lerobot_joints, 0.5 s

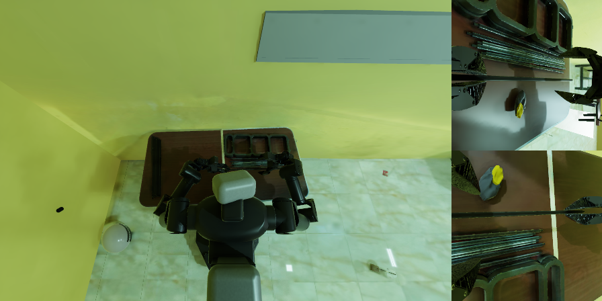R joints -1 -37 3 -116 17 23 89, 373 -211 101, 6 59 -80, 100 -4 4, 92. L joints -4 29 -23 -117 -8 31 -68, 349 1 90, 2 -82 -57, -100 -3 0, 7. Camera -41 32 1325, 40 -1 -92, 0 -100 1
{"right_j1.pos": -0.9, "right_j2.pos": -37.4, "right_j3.pos": 2.6, "right_j4.pos": -115.7, "right_j5.pos": 16.9, "right_j6.pos": 23.2, "right_j7.pos": 89.1, "right_grip.pos": 100, "left_j1.pos": -4.2, "left_j2.pos": 28.5, "left_j3.pos": -23.4, "left_j4.pos": -116.7, "left_j5.pos": -7.5, "left_j6.pos": 30.9, "left_j7.pos": -67.9, "left_grip.pos": 8}

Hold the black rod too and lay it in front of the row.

{"right_j1.pos": -1.5, "right_j2.pos": -39.7, "right_j3.pos": 6.7, "right_j4.pos": -114.5, "right_j5.pos": 15.9, "right_j6.pos": 21.9, "right_j7.pos": 88.9, "right_grip.pos": 100, "left_j1.pos": -4.2, "left_j2.pos": 28.5, "left_j3.pos": -23.4, "left_j4.pos": -116.7, "left_j5.pos": -7.5, "left_j6.pos": 30.9, "left_j7.pos": -67.9, "left_grip.pos": 0}
